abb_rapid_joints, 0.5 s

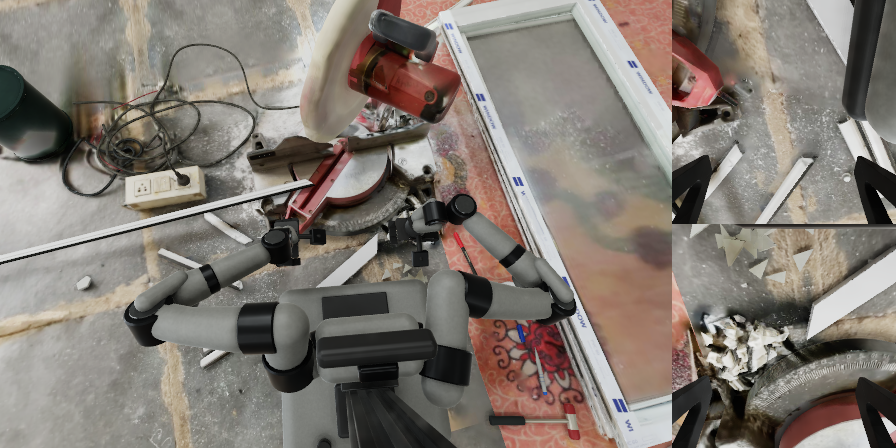R joints -3 73 -6 -142 -22 -50 -92, 297 -178 283, -2 3 -100, 2 100 3, 89. L joints -55 74 -76 -142 -6 57 -56, 300 175 287, 1 -1 -100, -100 2 -1, 89. Camera 5 53 1333, 32 -2 -95, -9 -100 -1
T_ROB_R: MoveAbsJ [-2.6,73.0,-5.9,-142.4,-22.3,-50.3,-92.2], vmax, fine, tool0;
T_ROB_R: g_MoveTo 89.3;
T_ROB_L: MoveAbsJ [-55.0,73.9,-75.7,-142.5,-6.0,57.1,-56.4], vmax, fine, tool0;
T_ROB_L: g_MoveTo 89.3;

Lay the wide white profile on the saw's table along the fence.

T_ROB_R: MoveAbsJ [-2.5,72.7,-6.2,-142.7,-22.6,-50.0,-92.4], vmax, fine, tool0;
T_ROB_L: MoveAbsJ [-48.1,64.9,-74.2,-139.9,0.5,67.7,-45.2], vmax, fine, tool0;
